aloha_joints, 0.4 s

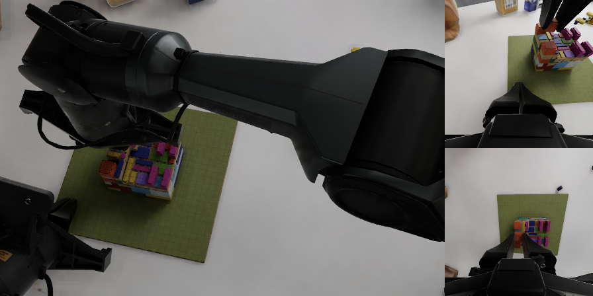R joints 66 129 -106 -4 67 79, 312 57 83, 12 2 -99, -47 -88 -8, 14. L joints -32 103 -15 1 -43 2, 271 132 13, 62 -40 -68, -54 -84 0, 0. Camera 8 -3 688, 39 -9 -92, -27 -96 -2
[-0.559, 1.802, -0.264, 0.017, -0.745, 0.028, 0.00, 1.155, 2.251, -1.844, -0.077, 1.173, 1.385, 0.14]

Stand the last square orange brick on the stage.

[-0.554, 1.800, -0.267, 0.023, -0.710, 0.024, 0.00, 1.160, 2.255, -1.801, -0.078, 1.123, 1.394, 0.00]
